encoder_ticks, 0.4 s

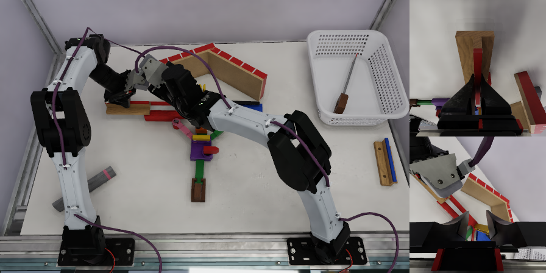R joints 49 121 95 1 19 -24, 444 101 161, 82 43 -38, 58 -64 50, 45. L joints 0 131 116 -76 29 93, 443 257 64, -1 -49 -87, 100 -4 1, 8. Camera -177 -14 929, 50 3 -87, 0 -100 -3
2604,3420,3130,2063,2268,1773,45,2051,3541,3363,1187,2377,3105,8

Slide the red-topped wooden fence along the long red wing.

2481,3425,3265,1790,1924,1653,44,2051,3541,3363,1187,2377,3105,0
